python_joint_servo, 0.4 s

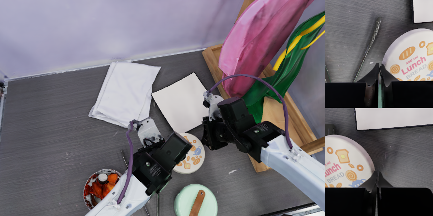R joints 14 86 56 -29 -13 9, 314 -183 89, 42 33 -84, 20 -94 -27, 0. L joints -54 110 87 -44 -22 -64, 287 -32 98, 52 -8 -85, 19 -96 20, 0. Camera 147 2 769, 42 -10 -90, -22 -98 0
right.servo_j([0.243, 1.504, 0.973, -0.511, -0.222, 0.166])
right.gripper.move(0.000)
left.servo_j([-0.947, 1.925, 1.523, -0.764, -0.387, -1.114])
left.gripper.move(0.000)

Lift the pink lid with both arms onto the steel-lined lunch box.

right.servo_j([0.446, 1.495, 1.096, -0.593, -0.151, 0.364])
left.servo_j([-0.882, 1.707, 1.375, -0.688, -0.294, -1.056])
